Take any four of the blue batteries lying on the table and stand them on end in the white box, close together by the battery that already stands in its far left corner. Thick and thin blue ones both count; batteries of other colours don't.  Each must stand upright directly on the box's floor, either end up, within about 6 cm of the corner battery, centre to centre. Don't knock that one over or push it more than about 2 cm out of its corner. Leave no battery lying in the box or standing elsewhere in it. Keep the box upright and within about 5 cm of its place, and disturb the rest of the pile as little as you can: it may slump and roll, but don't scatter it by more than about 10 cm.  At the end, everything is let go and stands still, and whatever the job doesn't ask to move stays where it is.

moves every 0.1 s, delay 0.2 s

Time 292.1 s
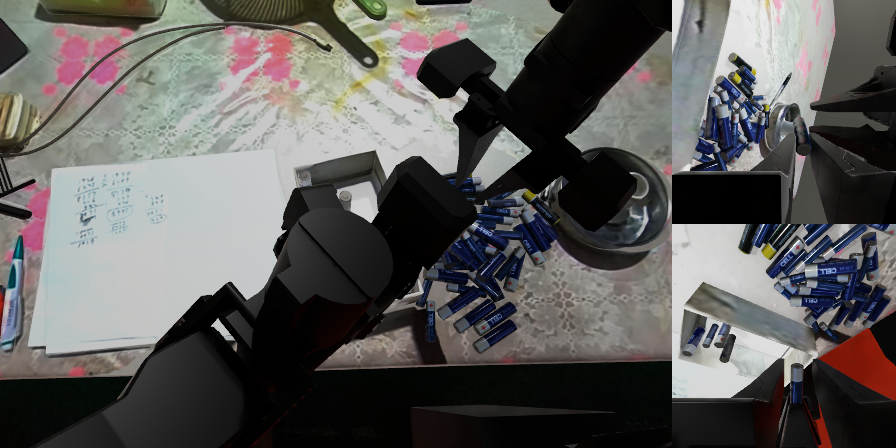C571 R531598295471592474566499425019 L521599287566546560535411530008

R547489511518509482540 L480508524489504535500
R549489512519510480540 L479510525485507537500
R538492508515508485540 L478511526481509536500
R524494505510506490531 L478511525478511534500
R510498501504503496517 L479510524476513530500
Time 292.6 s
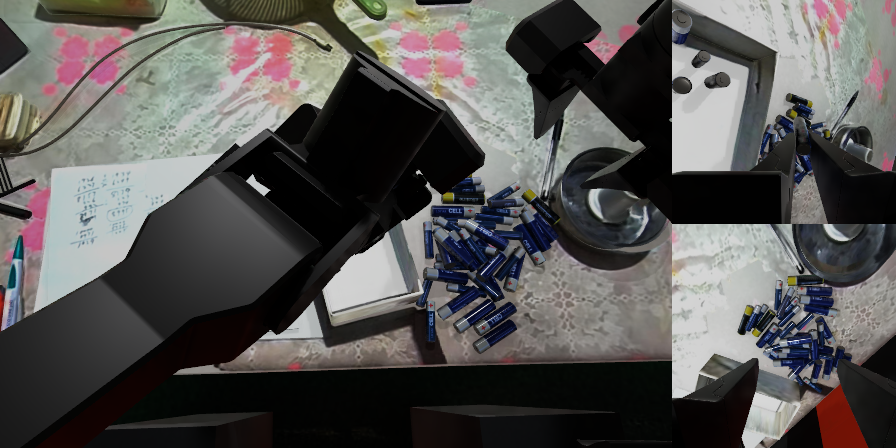C571 R552592300498600503557503418069 L511603298533586540578452540008

R504500501 L480509523474513526500
L485506517480510517500
L490504511486507510500
L497502506494503504500
L499501502
